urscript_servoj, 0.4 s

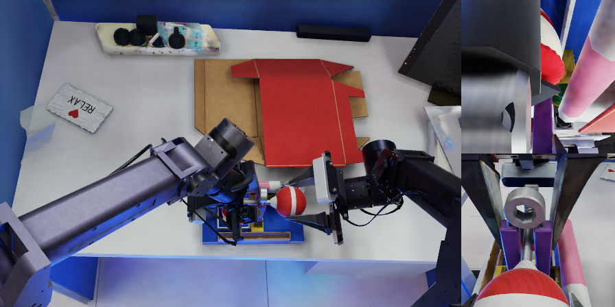R joints -2 104 54 -50 -69 -100, 272 -153 101, -3 94 -34, 100 2 -1, 60. L joints -49 112 87 -37 20 -145, 271 -88 108, 2 -57 -82, 100 3 0, 40. Camera 6 4 868, 43 -5 -90, -1 -100 5
servoj([-0.0298, 1.8139, 0.9450, -0.8651, -1.2059, -1.7413]) # right
rq_move(81) # right
servoj([-0.8519, 1.9588, 1.5126, -0.6508, 0.3541, -2.5250]) # left
rq_move(138) # left

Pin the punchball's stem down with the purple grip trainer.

servoj([-0.0301, 1.8139, 0.9452, -0.8655, -1.2049, -1.7416]) # right
rq_move(112) # right
servoj([-0.8510, 1.9833, 1.4640, -0.5865, 0.3460, -2.5247]) # left
rq_move(171) # left
